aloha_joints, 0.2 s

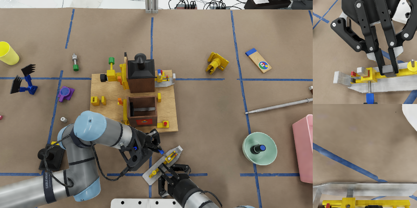R joints -6 -73 100 -38 50 219, 219 -47 46, 56 49 -67, -66 75 0, 16. L joints -20 -124 -84 -145 -114 56, 289 -28 42, -10 -60 -79, -60 67 -44, 11. Camera 187 -18 796, 35 -1 -94, 0 -100 1
[-0.343, -2.173, -1.461, -2.530, -1.983, 0.982, 0.13, -0.107, -1.276, 1.741, -0.657, 0.873, 3.822, 0.18]

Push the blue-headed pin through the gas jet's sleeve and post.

[-0.338, -2.175, -1.464, -2.525, -1.977, 0.982, 0.00, -0.107, -1.276, 1.741, -0.657, 0.873, 3.822, 0.00]
